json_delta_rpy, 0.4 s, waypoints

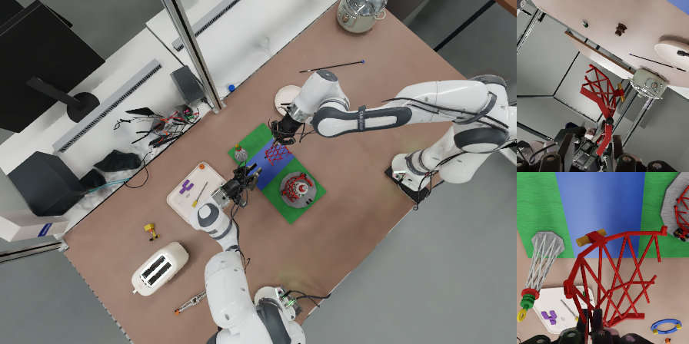R 546 -16 291, -1 57 -82, -100 -1 0, 5. L 523 116 276, -2 -99 -10, 85 4 -53, 33. Camera 409 205 1181, 10 -9 -99, -68 -74 0

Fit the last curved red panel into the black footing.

{"right": {"position": {"x": -1.7, "y": -2.1, "z": 0.2}, "rotation": {"roll": -0.1, "pitch": -0.1, "yaw": 0.0}, "grip": 0.00}, "left": {"position": {"x": 7.6, "y": -1.9, "z": -2.4}, "rotation": {"roll": -1.0, "pitch": 0.9, "yaw": 0.9}, "grip": 0.40}}
